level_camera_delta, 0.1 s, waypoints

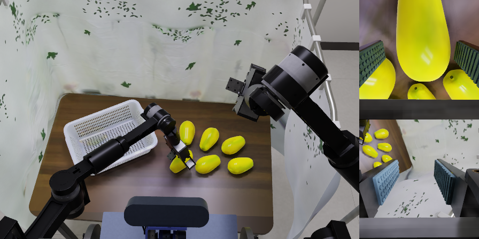R 162 716 541, 9 75 65, 35 -64 68, 45. L 15 1392 683, 15 98 12, -63 0 78, 82. Camera 1434, 0 85 53, 100 0 0

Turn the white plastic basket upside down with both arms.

R483519507500500500499 L500448502497496489503
